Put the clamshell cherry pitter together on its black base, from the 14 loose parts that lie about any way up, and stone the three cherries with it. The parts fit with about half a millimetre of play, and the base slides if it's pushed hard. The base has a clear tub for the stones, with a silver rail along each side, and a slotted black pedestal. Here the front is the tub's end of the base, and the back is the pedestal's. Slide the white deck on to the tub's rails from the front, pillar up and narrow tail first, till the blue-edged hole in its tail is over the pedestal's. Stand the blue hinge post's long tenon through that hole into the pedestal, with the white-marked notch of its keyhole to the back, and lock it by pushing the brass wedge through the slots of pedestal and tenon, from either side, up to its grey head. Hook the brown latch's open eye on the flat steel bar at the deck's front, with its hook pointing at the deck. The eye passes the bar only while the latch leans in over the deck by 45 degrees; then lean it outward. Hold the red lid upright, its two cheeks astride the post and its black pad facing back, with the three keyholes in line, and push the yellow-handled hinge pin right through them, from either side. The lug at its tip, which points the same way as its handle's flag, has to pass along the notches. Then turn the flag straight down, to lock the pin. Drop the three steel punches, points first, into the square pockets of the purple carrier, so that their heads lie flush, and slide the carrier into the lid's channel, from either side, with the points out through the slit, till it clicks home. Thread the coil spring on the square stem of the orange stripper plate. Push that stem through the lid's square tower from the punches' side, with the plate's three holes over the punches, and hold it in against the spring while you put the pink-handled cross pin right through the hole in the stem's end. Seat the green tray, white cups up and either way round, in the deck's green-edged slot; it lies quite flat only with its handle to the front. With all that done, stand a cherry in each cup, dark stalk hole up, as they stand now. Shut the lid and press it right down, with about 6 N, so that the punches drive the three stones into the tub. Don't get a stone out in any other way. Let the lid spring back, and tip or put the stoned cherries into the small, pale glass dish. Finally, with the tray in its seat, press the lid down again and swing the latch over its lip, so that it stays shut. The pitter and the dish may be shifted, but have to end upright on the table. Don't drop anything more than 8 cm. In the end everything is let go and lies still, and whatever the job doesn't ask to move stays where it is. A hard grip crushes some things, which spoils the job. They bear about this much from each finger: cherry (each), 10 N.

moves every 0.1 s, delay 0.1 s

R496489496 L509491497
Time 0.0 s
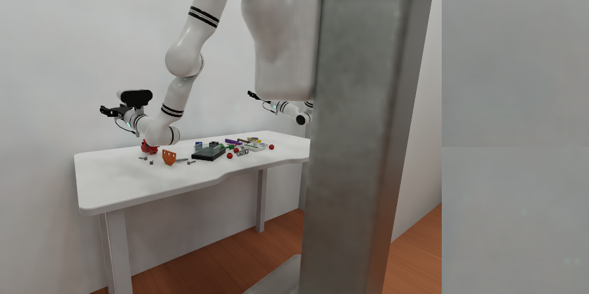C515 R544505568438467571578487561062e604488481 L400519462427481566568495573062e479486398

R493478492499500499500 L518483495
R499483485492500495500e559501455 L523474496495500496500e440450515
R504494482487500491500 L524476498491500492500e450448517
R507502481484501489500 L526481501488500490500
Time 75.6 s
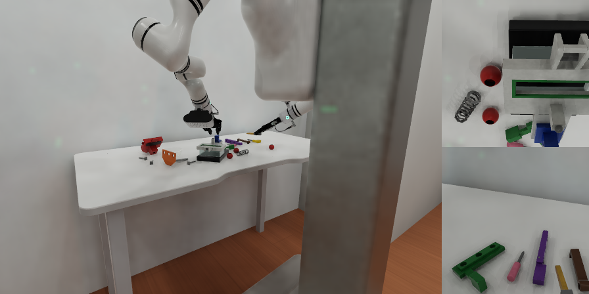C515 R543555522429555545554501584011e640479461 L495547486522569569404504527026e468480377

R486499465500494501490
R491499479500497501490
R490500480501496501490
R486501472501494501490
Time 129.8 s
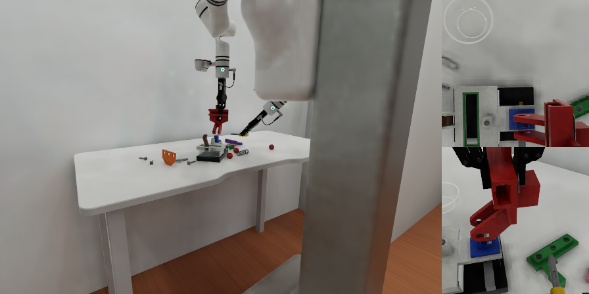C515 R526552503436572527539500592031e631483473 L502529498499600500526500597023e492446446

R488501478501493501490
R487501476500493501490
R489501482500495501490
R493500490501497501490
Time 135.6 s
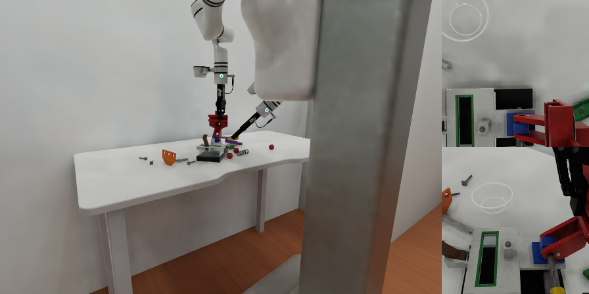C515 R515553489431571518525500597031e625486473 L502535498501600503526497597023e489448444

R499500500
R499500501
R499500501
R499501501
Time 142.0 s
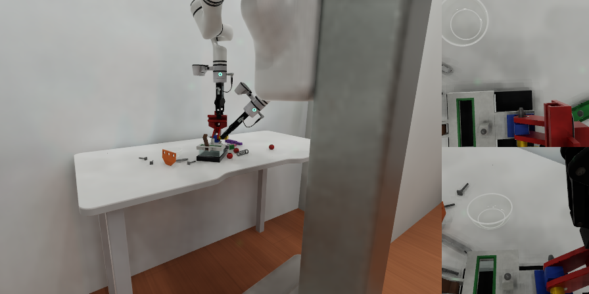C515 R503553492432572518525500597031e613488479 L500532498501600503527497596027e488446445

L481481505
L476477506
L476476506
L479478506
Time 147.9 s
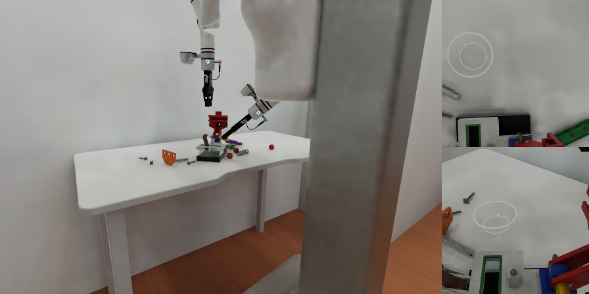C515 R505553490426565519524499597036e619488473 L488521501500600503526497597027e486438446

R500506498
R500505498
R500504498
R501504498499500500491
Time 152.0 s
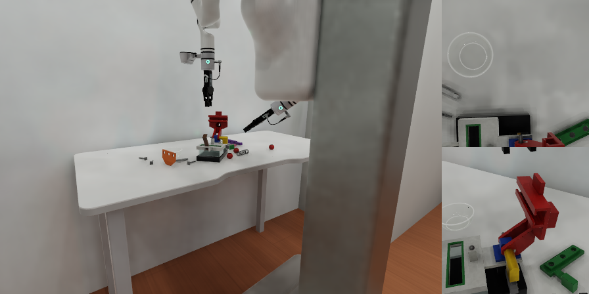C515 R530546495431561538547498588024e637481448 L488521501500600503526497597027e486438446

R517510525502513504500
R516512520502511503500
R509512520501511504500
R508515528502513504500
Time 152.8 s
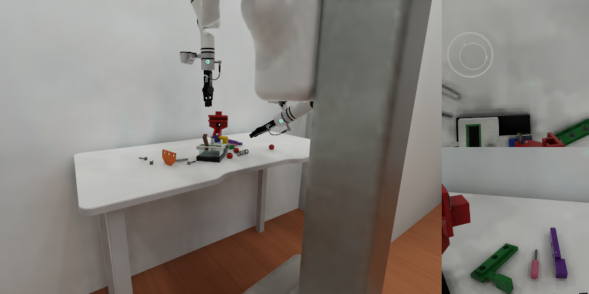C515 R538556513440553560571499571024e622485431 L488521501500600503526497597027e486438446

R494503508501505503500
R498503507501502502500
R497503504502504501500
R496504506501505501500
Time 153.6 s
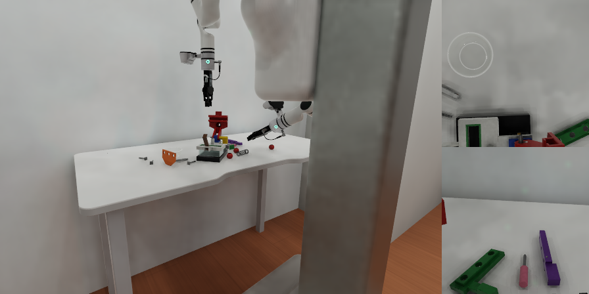C515 R536561519443550565575499566024e616489435 L488521501500600503526497597027e486438446

R495503505
R495503505
R496502504
R499501503
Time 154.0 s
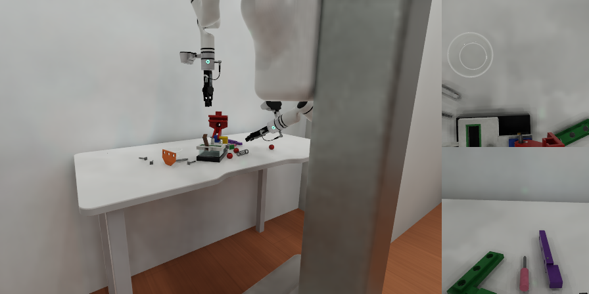C515 R534562521443550565575500566024e615490437 L488521501500600503526497597027e486438446

hold
hold
hold
R493502510500500500506
R485505519500500500506
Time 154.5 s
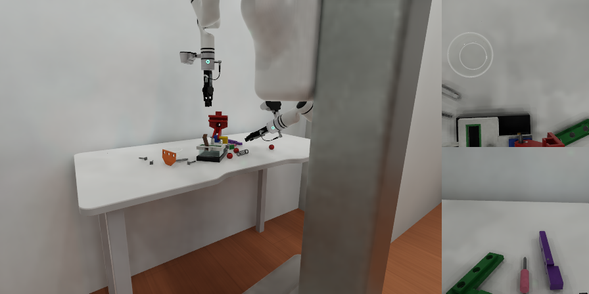C515 R534563523444550566576499566025e614491440 L488521501500600503526497597027e486438446

R481506519
R483507516
R490504510
R491503508
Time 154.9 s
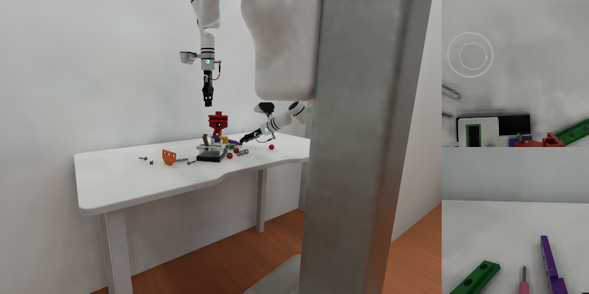C515 R528565528443550566576500565029e611493448 L488521501500600503526497597027e486438446

R492506509
R492505509
R494503507e499501519
R495502506e501500518
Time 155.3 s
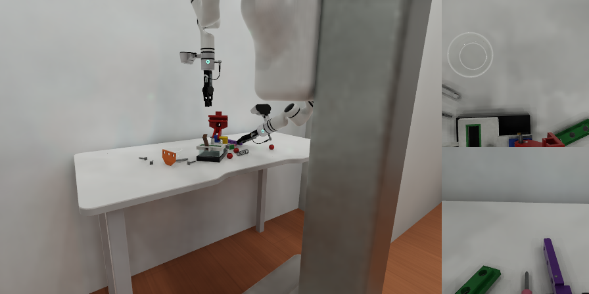C515 R525568532443550565576500566029e608494454 L488521501500600503526497597027e486438446

R497502507
R496503506
R496503503
R496501502
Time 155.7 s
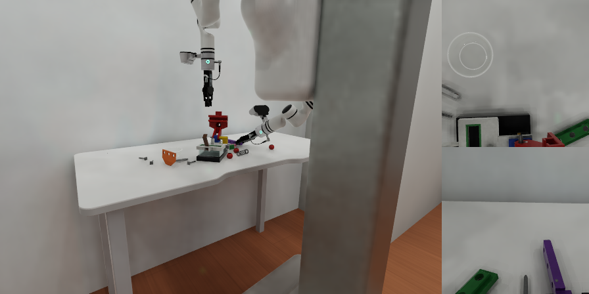C515 R524569534444550566576500565029e607494459 L488521501500600503526497597027e486438446

R497501502
R497501501500500500491e501499513
R498500500500500500491e502498514
R501500503500501500480
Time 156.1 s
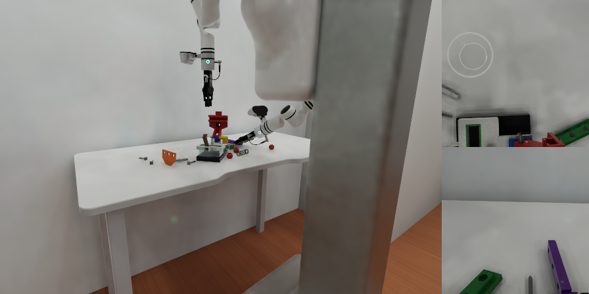C515 R523570534443550565576500565024e607493462 L488521501500600503526497597027e486438446

R501499503501500500485
R499500500500499500491
R500500500500500500491
R500500500500500500491
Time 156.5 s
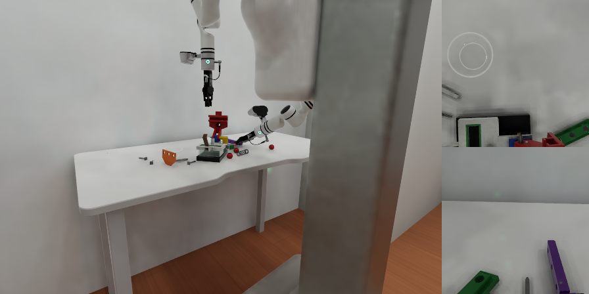C515 R523570535443550566576500565016e608493463 L488521501500600503526497597027e484438445

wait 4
R500490500 L496499494502503500495
R500480500 L491499488505506501495
R507473500501498501490 L481501479507508502500
R513471498502495499490e530494494 L478502475508510503500
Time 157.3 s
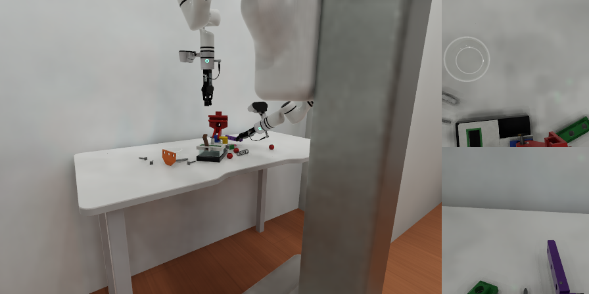C515 R523563535442549565574498567016e611493460 L487520499500600509532492594023e477442440

R515479501502497498490e529492508 L481502480505507502500
R515479502503495498490 L481504479506508502500
R515471501508489494490 L480504476510511504500
R513478502506492496490 L482505479506507503500
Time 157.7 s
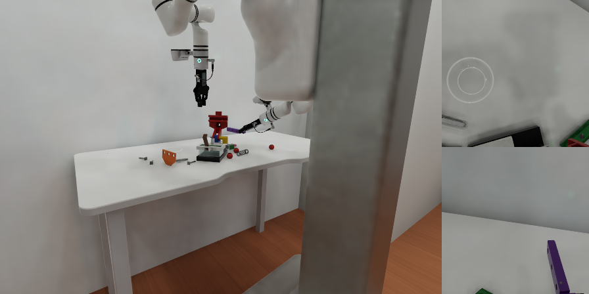C515 R528551534437547562565489575016e623489462 L479520489498598522548482586023e461450425

R510480501507492496490 L482506479506507504500
R507473496509489495490 L481507477510511505500
R505480498506492496490 L484508479506507503500
R504483499507492496490e515485517 L482509479506506504500
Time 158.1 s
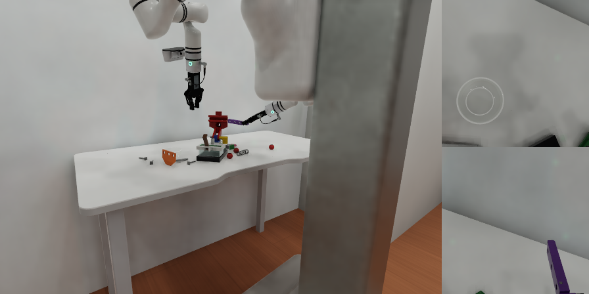C515 R530543533433545558556479580016e632483468 L473522482496595531559477578023e453454410

R499475495510489496490 L482510478509511506500
R500480497508492497490 L484511478505507504500
R498483495508492496490 L484512479505506504500
R494479491510489495490 L482514477509509506500
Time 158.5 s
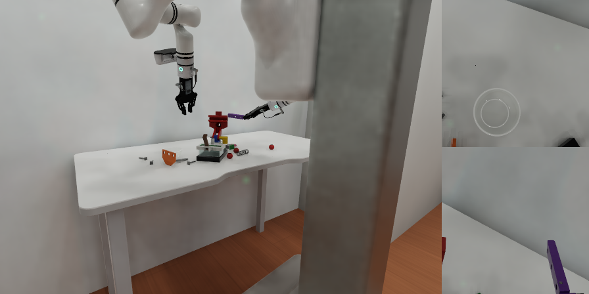C515 R530535531428543554542465584016e638477475 L467526474494590543572474565023e450458390

R495482494508492497490 L484514477506506505500
R495485494508492497490 L484514477505505505500
R491483489510490497490 L483515478508509507500
R491484491508491498490 L485517476505506505500
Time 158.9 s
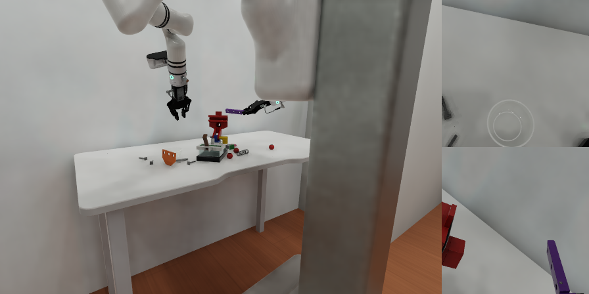C515 R528528528423540550531455584016e640473479 L461531467492585552580474554023e452459374

R490487490508492498490e501492512 L485518477505505505500
R488485488511491497490 L483519478507507507500
R488485489509491498490 L483520475505505506500e511490468
R488487490509492498490 L484520477506505506500e510491475
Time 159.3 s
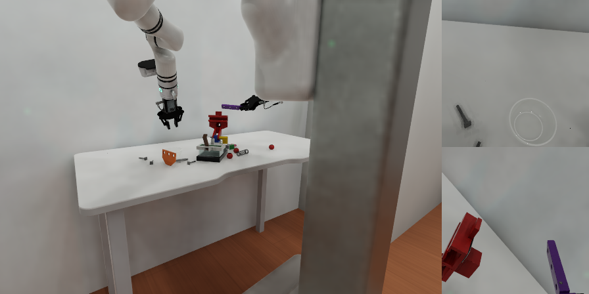C515 R524523524419537545519443580016e641470483 L455538459491579561588477542023e457458357

R486489487511491497490 L482521478507507508500
R485489486509492498490 L484522477506505507500
R485490487509492499490 L484521479506505507500
R484491485510492499490 L486523479507506508500
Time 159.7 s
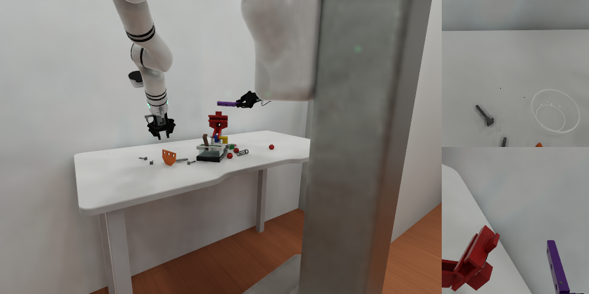C515 R519519518415534540508432573016e639469486 L449546450489571569594484532023e461456350

R484493484510492499490 L486524480506506508500
R482493483510492499490 L488524481506506507500
R481494481512491499490 L486524483507506508500
R484495484509493500490 L490520487506504506500
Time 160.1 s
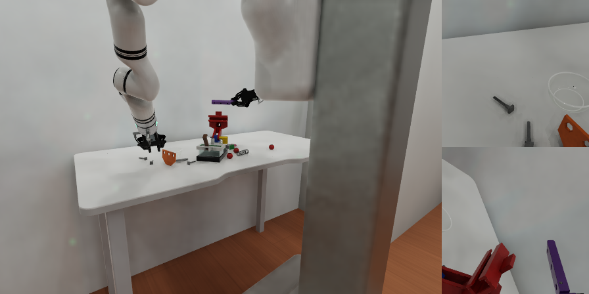C515 R512516512411530534498422562016e636471488 L442556441487563576597494522023e464460349

R482498481511492500490 L495517491505503505500
R477499475514490499490 L495516492505504505500
R475502471515489499490e480511504 L499511495502502502500
R475502472515490501490 L502503502
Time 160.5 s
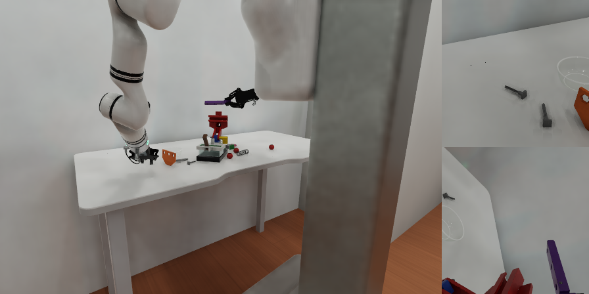C515 R503517501407525526488411544016e630475489 L438564436486558580599501517023e467467352

R484501483510494501490 L503499504
R485503481509494501490 L501500502
R482508476513492501490
R486506479510494501490
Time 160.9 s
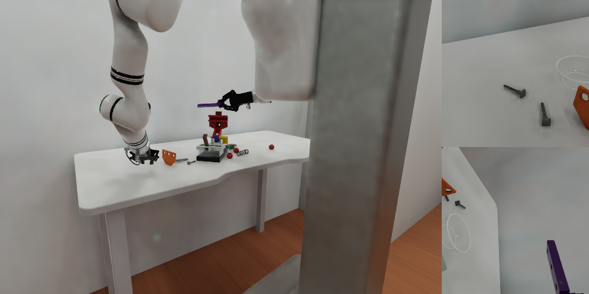C515 R497520492404521520485405527016e624479488 L439563436486557581599500517023e467468353

R487505481510494501490
R485510476512493501490
R487509478510494501490e486511490
R489507482508495502490e489510489
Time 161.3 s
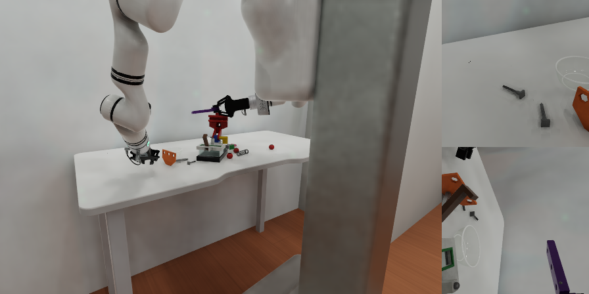C515 R493523485403518515484402513016e618482487 L439563437486557581599500517023e467468353

R492510484508496501490
R493509484507496501490
R493505487506497502490
R494503491505498501490
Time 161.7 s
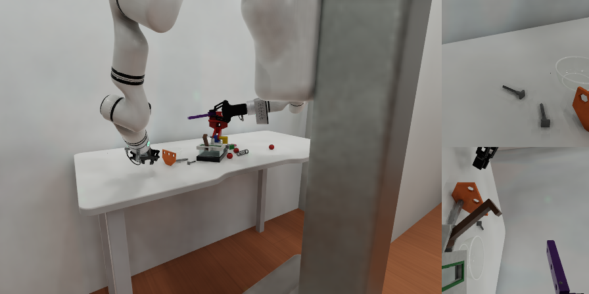C515 R490528478402515511485401500016e614485484 L439563437486557581599500516023e467468353

R495503492503498501490e498505490
R497503493503498501490e499505490
R498505493503499500490
R497504493502499500490
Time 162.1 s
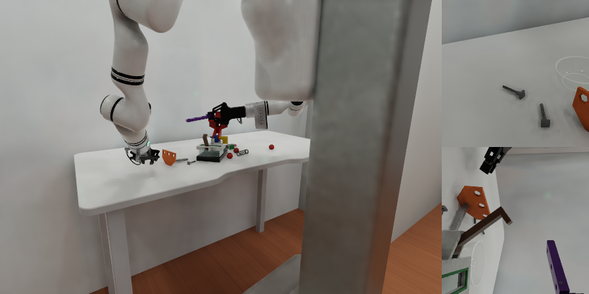C515 R488529476401514510486401496016e612487482 L439563437486557581599500516023e467468353

R498503493503499501490
R498503494503499501490
R498500496
R498498498
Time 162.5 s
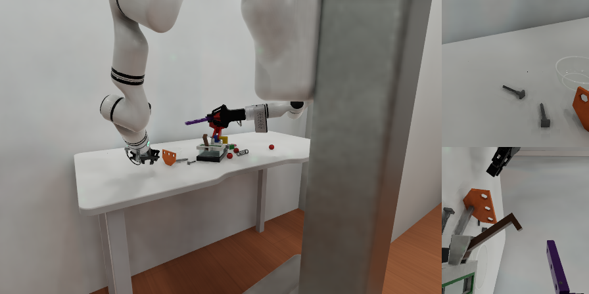C515 R488531474401513509486401493016e611488480 L439563437486557581599500516023e467468353

R499499499
R499499499
R499499499
R499498498
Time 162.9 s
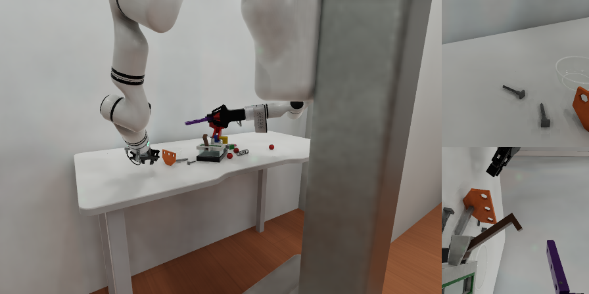C515 R488531474401513509487401493016e611488480 L439563437486557581599500517023e467468353

R499499499
hold
hold
hold
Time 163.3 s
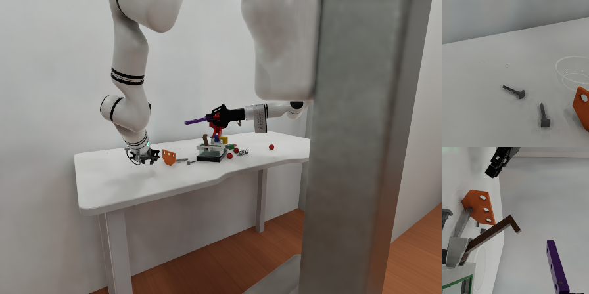C515 R488530474401512509487401493016e611488480 L439563437486557581599500516023e467468354

hold
L498501512
L496503523
L496503530
L497504527
L498503522
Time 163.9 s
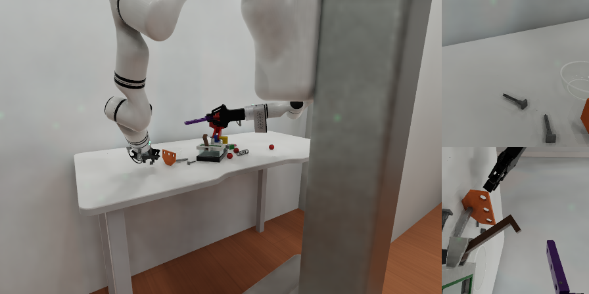C515 R487530474401512509487401493016e611488480 L437565445486558581599500516023e466470358

L498505516
L498506512
L501505510
L502504509
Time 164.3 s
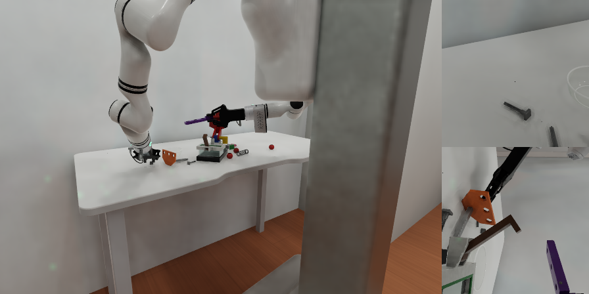C515 R487530474401512509487401493016e611488480 L436567451486557581599501517023e465473364

L501503505
L501503505
L501504505
L502504506
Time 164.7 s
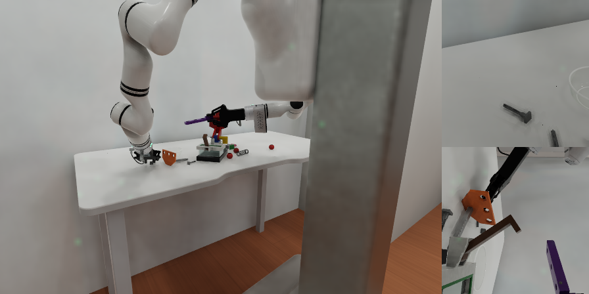C515 R487530474401512509487401493016e611488480 L435568453486557581599501517023e465474367

L502503505
L502502504
L501501502500501500493
L501501501500501500493
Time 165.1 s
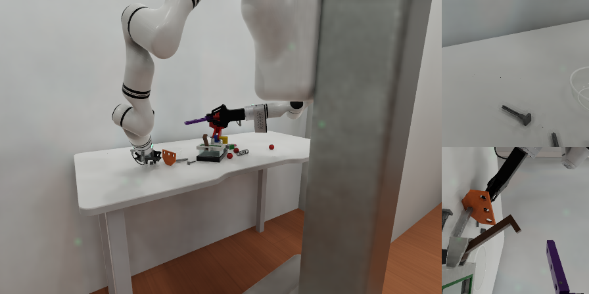C515 R487530474401512509487401493016e611488480 L435569455486557581599500517022e466475369

L501500501500500500480
L502500501501500499483
L502500500501500499490
L501501499500500500490
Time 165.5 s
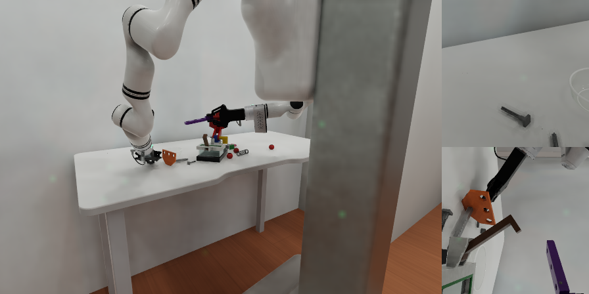C515 R487530474401512509487401493016e611488480 L435570455486557581599500517011e466476369

L502500500500500500490
hold
hold
hold
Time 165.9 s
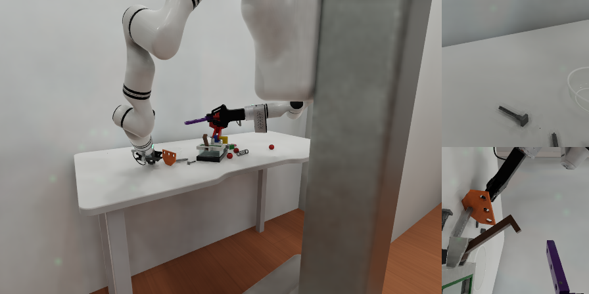C515 R487530474401512509487401493016e611488480 L436570455487557581599500516011e465475368

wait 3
L499490500
L499481500
L501467500499501501490
L504460499498501502490
L505466499493503507490
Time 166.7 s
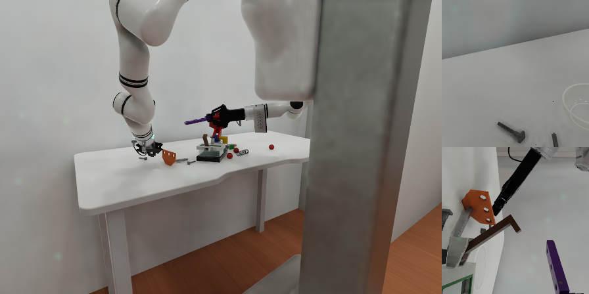C515 R487530474401512509487401493016e611488480 L437560456487557581599500516011e463469362

L505479497488505512490
L508481500487506512490
L509481500487506511490
L510480501487507512490
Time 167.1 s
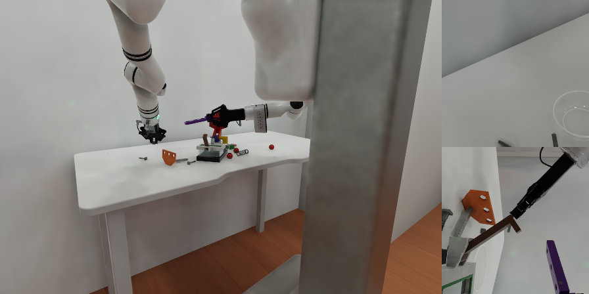C515 R487530474401512509487401493016e611488480 L440550456483567572598517508011e461461355

L510479503487508512490
L512477506487509511490e477480521
L512477506486509511490e474478530
L510476507487510511490
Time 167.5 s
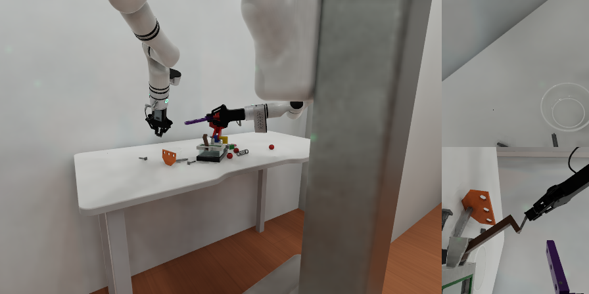C515 R487530474401512509487401493016e611488480 L445541457478579557594533490011e453454362

L512477507487510510490
L513478506486510510490
L514477509486511509490
L514478509486511508490
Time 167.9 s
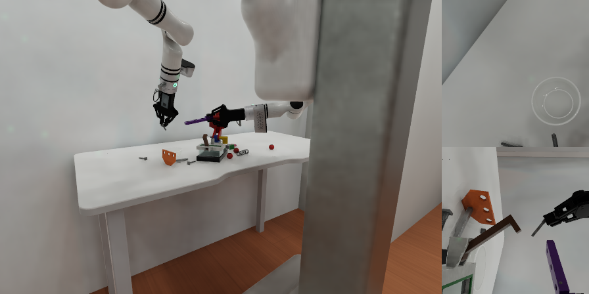C515 R487530474401512509487401493016e611488480 L449534458474586545588540473011e447448376

L514479508487511508490
L516480508487511507490
L517482508486511506490e504476551
L516483509486511505490e508476549
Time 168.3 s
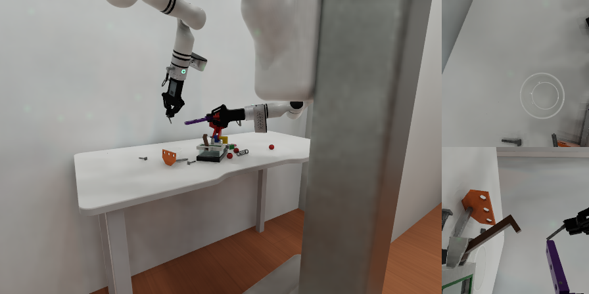C515 R487530474401512509487401493016e611488480 L455526459471591530578540452011e445440396

L515483509486512505490
L515486507485512504490
L515487506485511503490
L514489506486511503490
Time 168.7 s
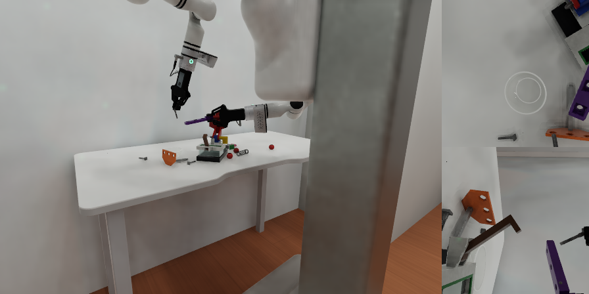C515 R487530474401512509487401493016e611488480 L460520461469594514566532432011e449432414

L513491505486511503490
L512494504485511502490
L512495504484511501490
L511498503485510500490
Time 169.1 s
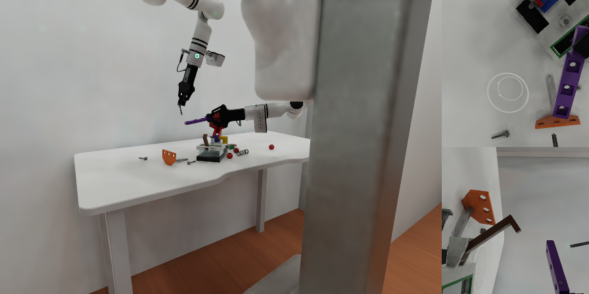C515 R487530474401512509487401493016e611488480 L464517463468595498554517417011e457429426

L510500503485510500490
L508505501491507500490
L508508502497502500490
L504509501
